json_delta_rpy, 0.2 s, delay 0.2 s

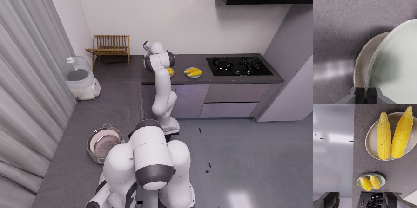R -35 -879 237, -66 -7 -74, 11 -99 0, 52. L 346 317 93, -3 -36 -93, -8 -93 36, 3. Camera 95 530 1119, -2 -68 -74, -100 3 0

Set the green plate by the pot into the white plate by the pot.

{"right": {"grip": 0.69}, "left": {"position": {"x": -0.5, "y": -4.2, "z": -19.0}, "rotation": {"roll": -0.1, "pitch": 0.0, "yaw": 0.0}, "grip": 0.00}}
